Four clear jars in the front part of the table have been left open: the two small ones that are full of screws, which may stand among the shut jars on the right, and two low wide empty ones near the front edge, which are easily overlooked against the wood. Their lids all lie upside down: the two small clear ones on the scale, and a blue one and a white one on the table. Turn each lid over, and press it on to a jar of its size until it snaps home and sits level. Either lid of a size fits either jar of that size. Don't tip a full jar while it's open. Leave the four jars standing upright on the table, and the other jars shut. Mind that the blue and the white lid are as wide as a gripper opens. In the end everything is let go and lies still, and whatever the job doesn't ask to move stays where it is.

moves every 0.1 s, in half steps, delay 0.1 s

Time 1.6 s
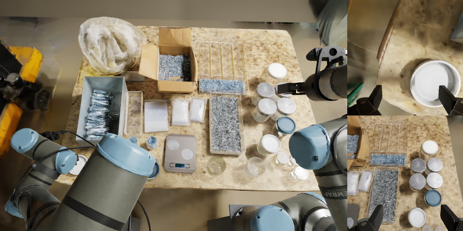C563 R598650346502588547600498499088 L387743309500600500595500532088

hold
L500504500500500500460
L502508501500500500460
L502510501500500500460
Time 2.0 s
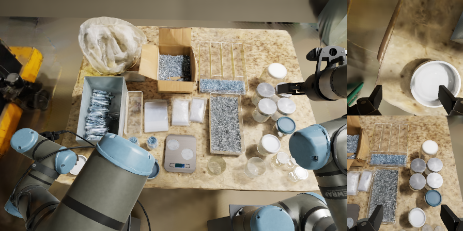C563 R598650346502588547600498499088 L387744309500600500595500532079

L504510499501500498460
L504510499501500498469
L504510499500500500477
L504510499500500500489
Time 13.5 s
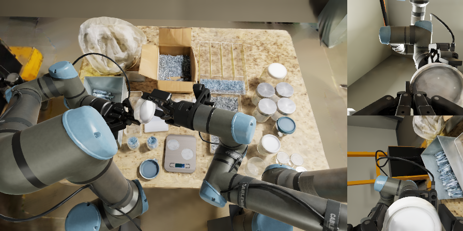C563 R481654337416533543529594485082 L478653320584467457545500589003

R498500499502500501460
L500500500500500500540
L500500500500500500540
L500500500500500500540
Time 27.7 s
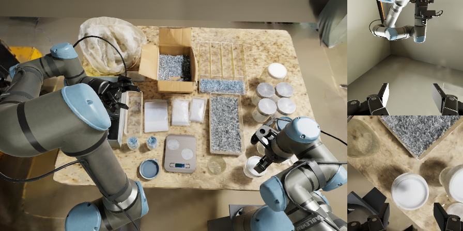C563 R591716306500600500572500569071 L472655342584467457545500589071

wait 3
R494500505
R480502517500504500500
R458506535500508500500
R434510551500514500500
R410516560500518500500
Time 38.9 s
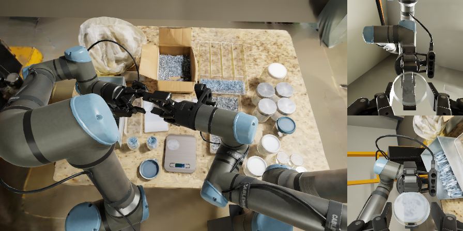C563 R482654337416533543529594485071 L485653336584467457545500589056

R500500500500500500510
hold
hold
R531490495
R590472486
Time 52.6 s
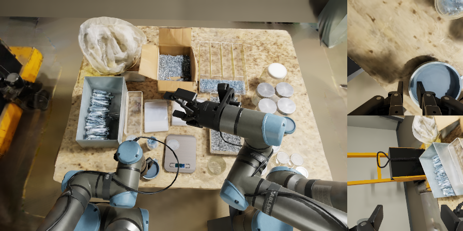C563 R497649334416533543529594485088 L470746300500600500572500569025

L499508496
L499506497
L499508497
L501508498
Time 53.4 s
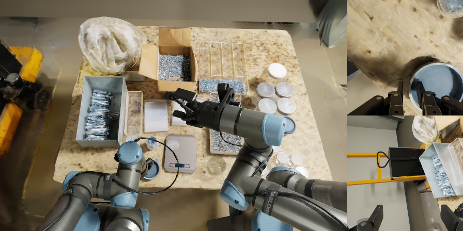C563 R497649334416533543529594485088 L470748300500600500572500569025

L499504497
hold
hold
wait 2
L501502498500500500476
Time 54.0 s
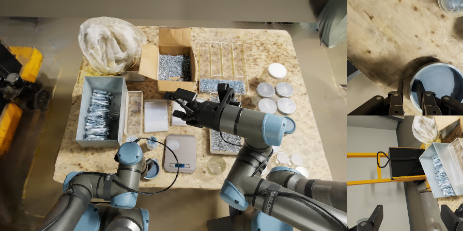C563 R497649334416533543529594485088 L470749300500600500572500569025

L500502500500500500476
L500500500500500500476
L500500500500500500492
hold
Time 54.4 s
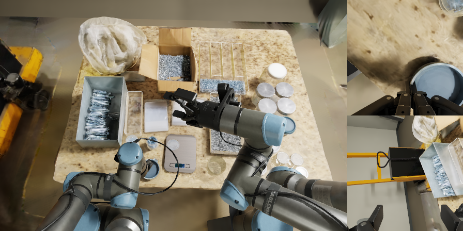C563 R497649334416533543529594485088 L470749300500600500572500569003

hold
L501490503
L501462509
L501424511
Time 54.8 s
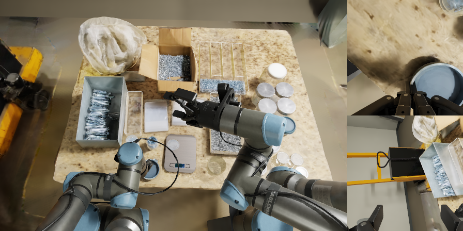C563 R497649334416533543529594485088 L470747300500600500572500569003

L500398506
L499398496
L500426494
L499464496
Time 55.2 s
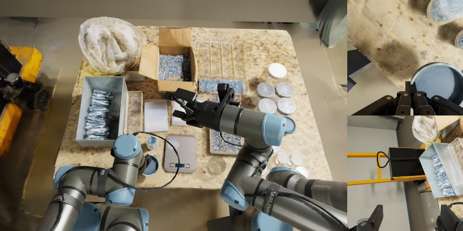C563 R497649334416533543529594485088 L470732300500600500572500569003

L500490500
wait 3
L501500498498502499498
L502500494492502500498
L502500486484504497498
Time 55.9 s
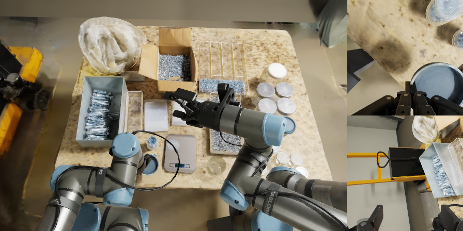C563 R497649334416533543529594485088 L470729299500600499572500569003

L505500476476506495498
L506498468469508490498
L509492463462508486498
L512482460457508483498
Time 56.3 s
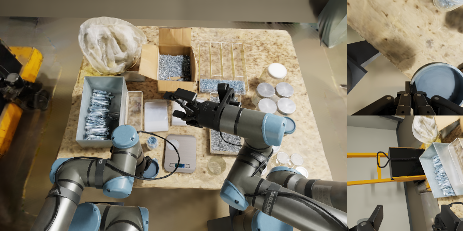C563 R497649334416533543529594485088 L471729295504599483575508565003

L518474455453508477498
L521462454450506472498
L526448458447504467498
L530432465447500462498
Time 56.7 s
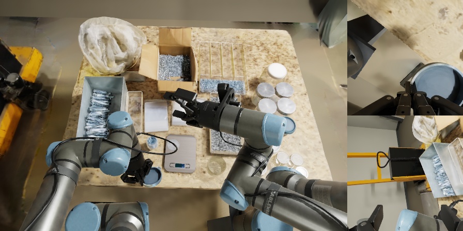C563 R497649334416533543529594485088 L474723286517587454580515558003

L533418475447496456498
L531406487448492452498
L531394501449488449498
L530386518451484449498
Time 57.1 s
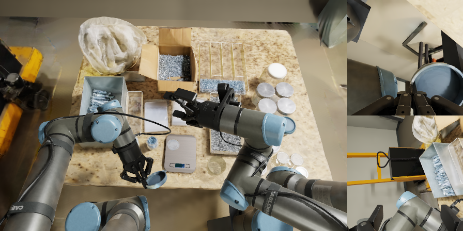C563 R497649334416533543529594485088 L480708282539559430582512555003

L527378536455478448498
L519376552459474450498
L513378567463470451498
L505384579464468453498
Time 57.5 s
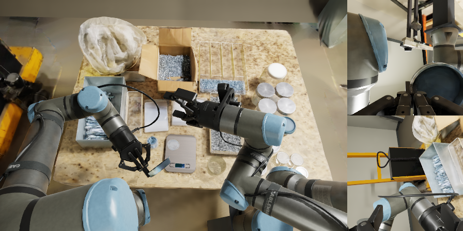C563 R497649334416533543529594485088 L484686289563521425576503565003

L496390587467468456498
L488400593472468462498
L482412591475468467498
L479424588479470473498
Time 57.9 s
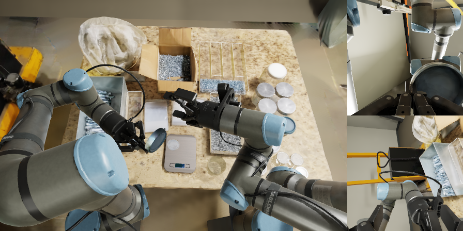C563 R497649334416533543529594485088 L483666304578488438562498579003

L476438578482474476498
L477452566487478481498
L483468549488484486498
L489480530492490491498
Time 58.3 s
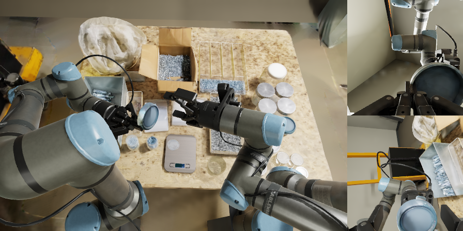C563 R497649334416533543529594485088 L479655318584471454548499588003

L495492515497496497498
L498498506
hold
hold
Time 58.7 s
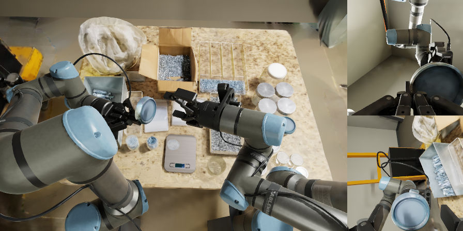C563 R497649334416533543529594485088 L478653321584467457546500589003

hold
R466510508
R404530520
R376540520
R417528510
R474508502
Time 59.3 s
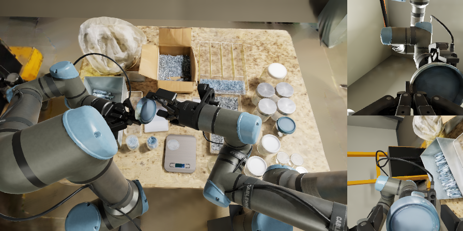C563 R483654337416533543529594485088 L478654321584468457546500589003

hold
hold
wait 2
R500500500500500500460
R500500500500500500460
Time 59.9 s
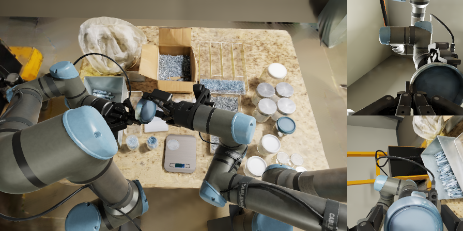C563 R481654337416533543529594485087 L478654321584468457546500589003

R500500500500500500460
R499500497499500502460
R499500497499500502460
R499500497500500500460
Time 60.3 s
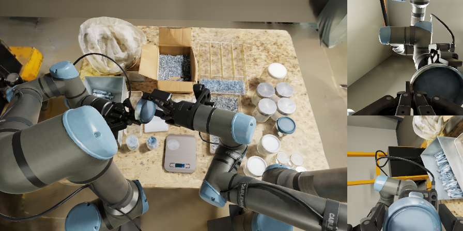C563 R481654337416533544529594485083 L478654321584468457546500589003

hold
L500500500500500500540
L501500498500500500540
L501500498500500500540
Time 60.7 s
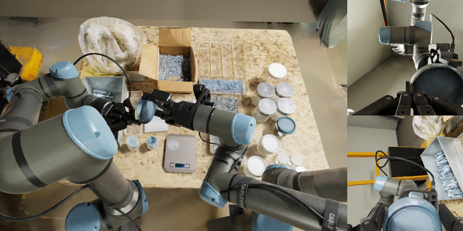C563 R481654337416533544529594485083 L478654321584468457546500589009

L501500498500500500540
L500500500500500500540
L500500500500500500529
L500500500500500500517
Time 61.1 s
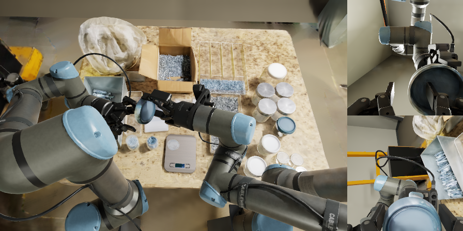C563 R481654337416533544529594485083 L478654321584468457546500589060

L500500500
hold
hold
L492498527
L475500587
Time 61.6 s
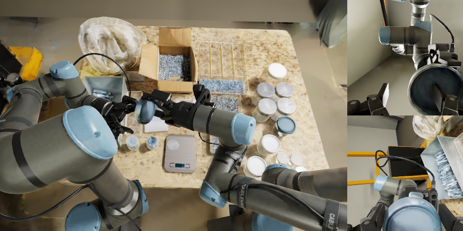C563 R481654337416533544529594485083 L478654321584468457546500589071

L460506641
L466510630
L482508570
L496502520
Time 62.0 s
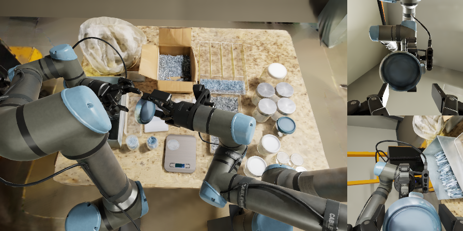C563 R481654337416533544529594485083 L472655341584468457546500589071

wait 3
R502502501
R504512499500498494490
R510528495500496487490
R516544490501494477490
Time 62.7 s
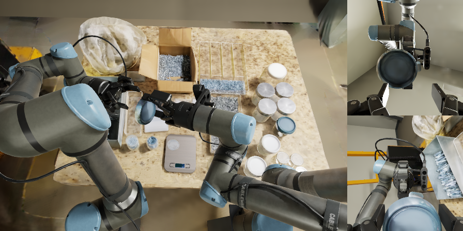C563 R481656337417535543531594485083 L472655342584468457546500589071

R523556486503494471490
R530568484502492465490
R538580478502490461490
R546588473500486458490
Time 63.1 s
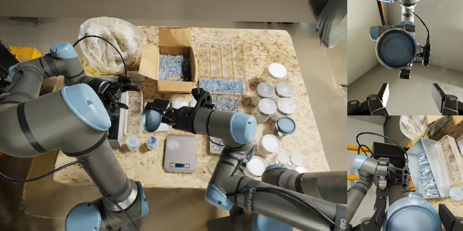C563 R486666334423550540549586488083 L472655342584468457546500589071

R559594466500484454490
R568598463498480451490
R580600458499478449490
R588602452497476449490
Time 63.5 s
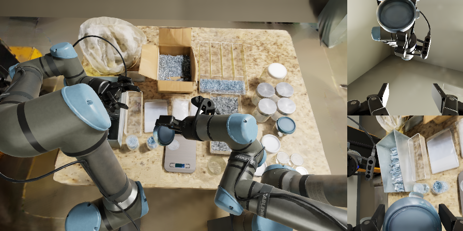C563 R496683328437571532573568495083 L472655342584468457546500589071

R598600449495476448490
R603594446493474450490
R608588443492474451490
R610580442491472455490
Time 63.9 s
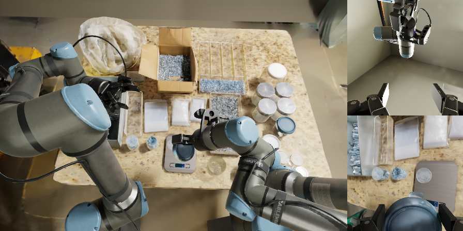C563 R514701318459589520591541506083 L472655342584468457546500589071

R611572445490474457490
R609564446489474461490
R602554448488478465490
R592544453489478469490
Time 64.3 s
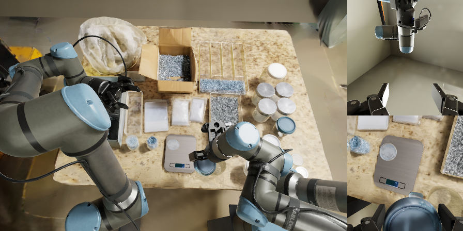C563 R534714308481598509597516520082 L472655342584468457546500589071

R580534460489482474490
R567528466490484478490
R549520476493490483490
R532512485495494490490
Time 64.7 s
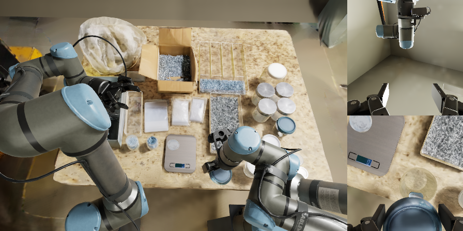C563 R548720301497600501595503530082 L472655342584468457546500589071

R514504494
R504502499
hold
hold
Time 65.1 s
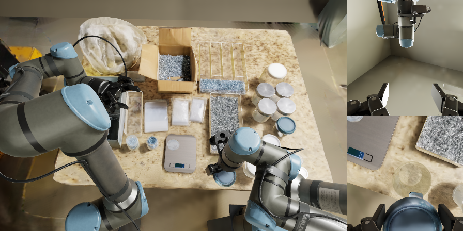C563 R551721300500600500595500532082 L472655342584468457546500589071

hold
R496504507
R487516527
R480534552
R481548569
R487550569
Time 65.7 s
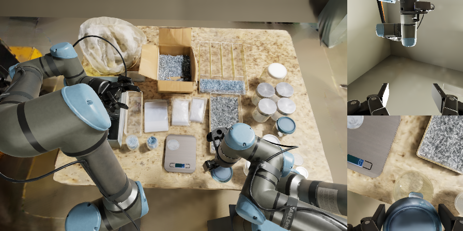C563 R549725306500600500595500532082 L472655342584468457546500589071

R493538550
R496518526
R498504508
hold
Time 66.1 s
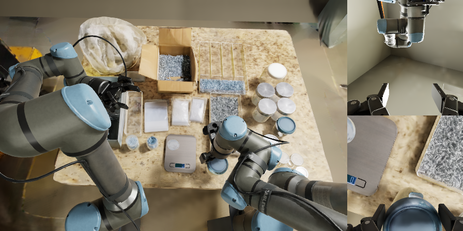C563 R547731313500600500595500532082 L472655342584468457546500589071

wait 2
R500502500
R500504500
R500508500
R500508500
R503508499
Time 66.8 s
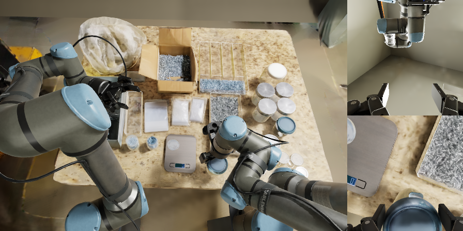C563 R547732314500600500595500532082 L472655342584468457546500589071

R503506499
R503506499
R500506500
R500508500
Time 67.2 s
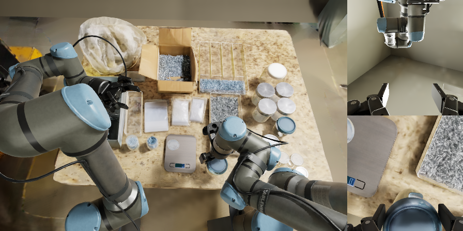C563 R547733314500600500595500532082 L472655342584468457546500589071

R500508500
R503508499
R503506499
R503506499
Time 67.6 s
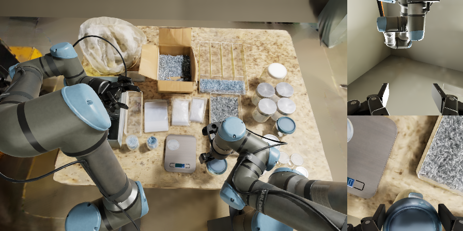C563 R547734314500600500595500532082 L472655342584468457546500589071

R501506498
R501504498
hold
hold
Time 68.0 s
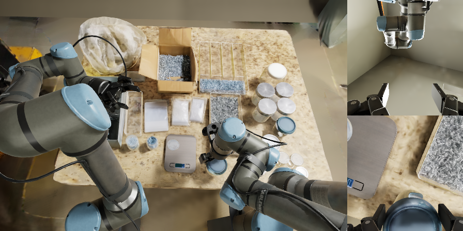C563 R547734314500600500595500532082 L472655342584468457546500589071

hold
R503490499500500500514
R503478499500500500507
R500470500500500500507
R502472492
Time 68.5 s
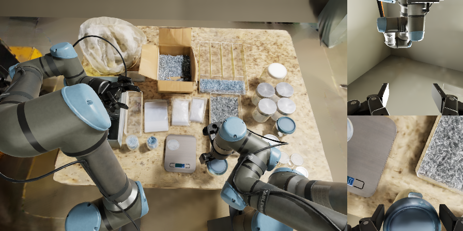C563 R548732313500600500595500532086 L472655342584468457546500589071

R505476485
R507476479
R507478477
R507476477
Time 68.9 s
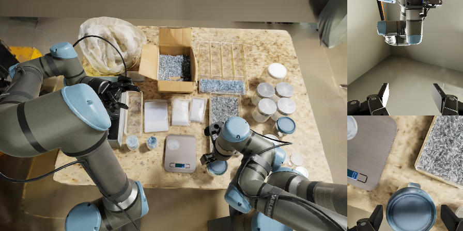C563 R549728311500600500595500532088 L472655342584468457546500589071

R505478478
R504486489
R499494496
hold
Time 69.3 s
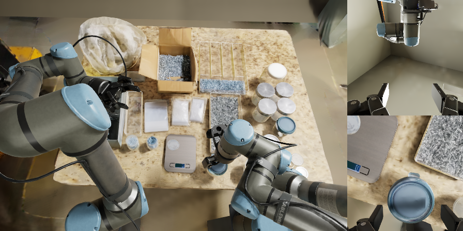C563 R550725308500600500595500532088 L472655342584468457546500589071

hold
hold
R499504502500500500467
R500508500500500500467
R500512500500500500469
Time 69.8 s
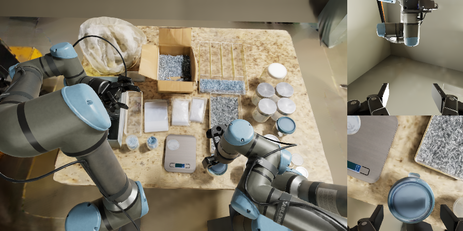C563 R549725308500600500595500532078 L472655342584468457546500589071

R501512498500500500487
R500512500
R501510498
R503508499
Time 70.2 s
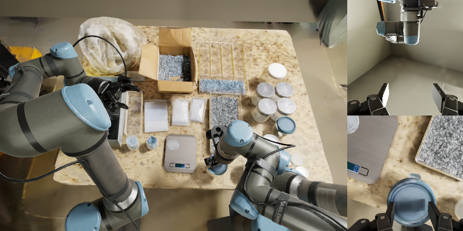C563 R549727308500600500595500532055 L472655342584468457546500589071

R503508499
R500508500
R500508500
R500506500
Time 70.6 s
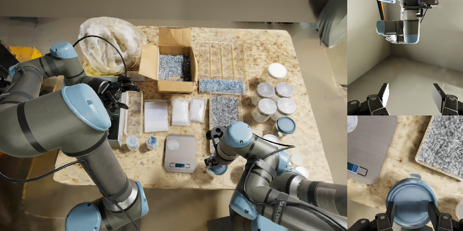C563 R549728307500600500595500532055 L472655342584468457546500589071

R503506499
R503506499
R503508499
R503508499
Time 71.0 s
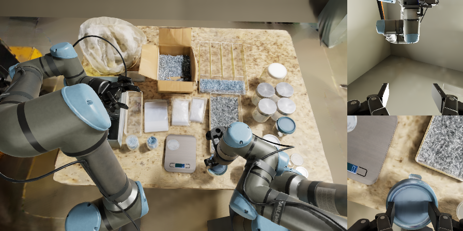C563 R549729308500600500595500532055 L472655342584468457546500589071

R503508499
R503508499
R500508500
R500506500
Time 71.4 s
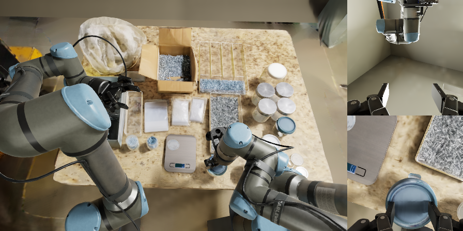C563 R550730307500600500595500532056 L472655342584468457546500589071

R501504498
R500500500
R500500500
R503494499
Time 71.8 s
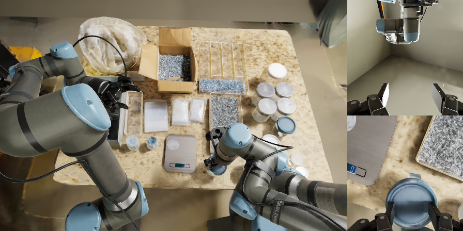C563 R549730307500600500595500532056 L472655342584468457546500589071

hold
hold
R500488500500500500515
R500476500500500500515
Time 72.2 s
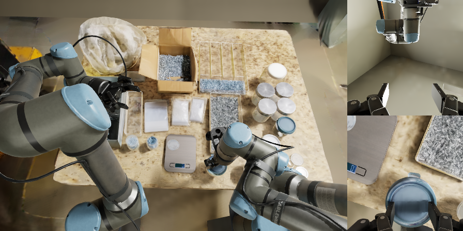C563 R550730307500600500595500532056 L472655342584468457546500589071

R500466500500500500514
R500466500
R500466500
R502466501
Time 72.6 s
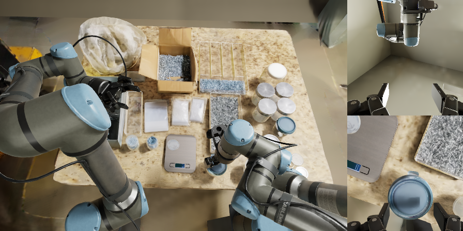C563 R550724307500600500595500532071 L472655342584468457546500589071

R502476501
R500488500
hold
hold
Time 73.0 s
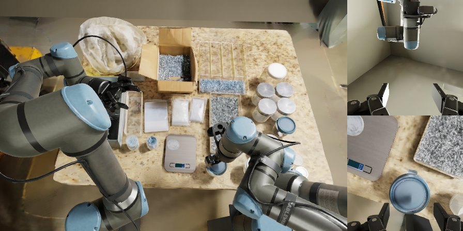C563 R550720307500600500595500532071 L472655342584468457546500589071

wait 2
R494498505
R474498517502496501500
R445502535500494500500
R417508552500490500500
R396520564500490500500
R382534570500486500500
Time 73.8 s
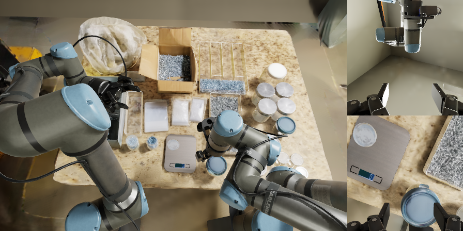C563 R539721314500600500593500536071 L472655342584468457546500589071

R374552574500486500500
R377566573500486500500
R387576566500488500500
R405578556500488500500
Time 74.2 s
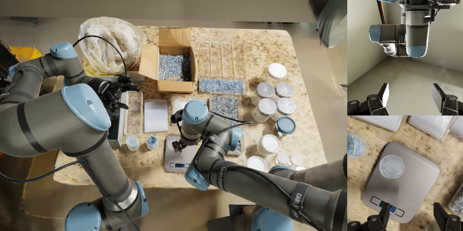C563 R517730327500600500590500544071 L472655342584468457546500589071

R428568543500492500500
R456546526
R480522511
R495506503
